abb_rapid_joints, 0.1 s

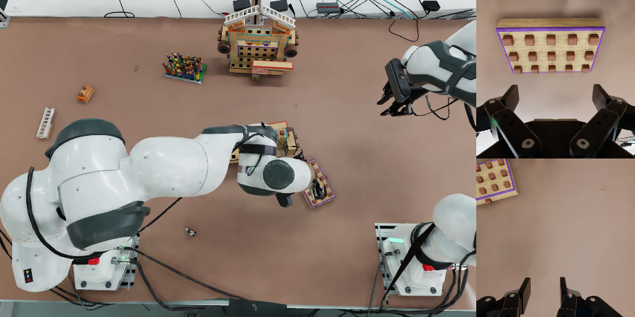R joints -36 -21 45 -146 35 127 -113, 420 -409 206, -2 23 -97, 99 13 1, 38. L joints -75 31 3 -112 26 174 148, 206 -187 122, 23 -46 -86, 91 41 2, 88. Camera -49 58 1044, 33 1 -95, 1 -100 -1
T_ROB_R: MoveAbsJ [-36.0,-20.5,44.9,-145.9,34.6,126.8,-112.6], vmax, fine, tool0;
T_ROB_R: g_MoveTo 38.2;
T_ROB_L: MoveAbsJ [-74.5,31.5,3.3,-112.1,26.3,173.9,148.1], vmax, fine, tool0;
T_ROB_L: g_MoveTo 88.2;

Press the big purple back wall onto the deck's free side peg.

T_ROB_R: g_MoveTo 38.0;
T_ROB_L: MoveAbsJ [-74.8,37.8,3.7,-106.6,25.8,176.0,146.5], vmax, fine, tool0;
T_ROB_L: g_MoveTo 88.1;
